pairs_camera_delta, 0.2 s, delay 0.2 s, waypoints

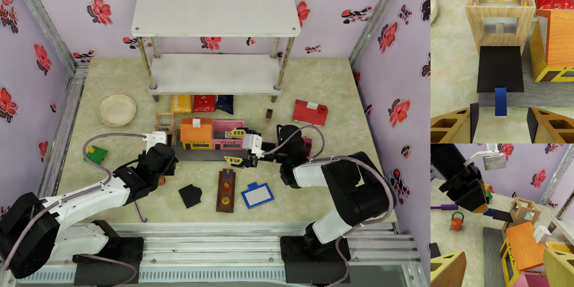R 43 10 901, -98 -13 18, 16 -98 14, 60. L -168 32 954, 3 -36 93, 100 2 -3, 41. Camera 952, 0 -49 -87

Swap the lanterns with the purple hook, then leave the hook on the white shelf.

R: position x=+0 y=-1 z=-1 rotation rx=+0.2 ry=+0.5 rz=+0.3 grip=-1 | L: position x=-26 y=+43 z=-25 rotation rx=-13.6 ry=-1.9 rz=-6.3 grip=+4
